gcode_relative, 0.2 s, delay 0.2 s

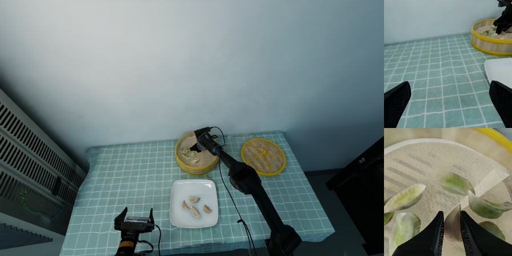R 535 -40 44, 41 2 -91, 19 -98 7, 20. L 172 272 152, 94 -10 -34, -14 -99 -9, 99. Camera -87 51 953, 65 -4 -75, -10 -99 -3

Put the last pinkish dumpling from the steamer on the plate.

T1 G91 G1 X-10.8 Y-1.9 Z34.0 A0.4 B-0.9 C-0.4 S12.7
